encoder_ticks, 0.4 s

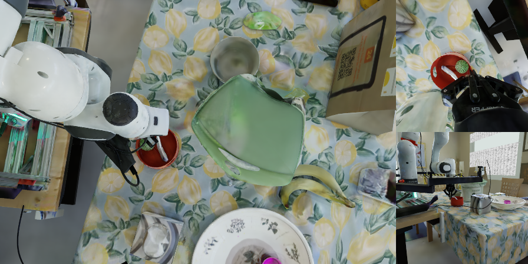R joints -18 18 1 -163 -22 182 -45, 325 -66 69, 1 2 -100, -75 66 1, 5. Camera 499 -223 1265, -1 14 -99, 100 10 0
1840,2250,2054,189,1802,4121,1535,5

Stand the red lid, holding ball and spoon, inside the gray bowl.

1744,1970,2363,110,2183,3918,1436,0
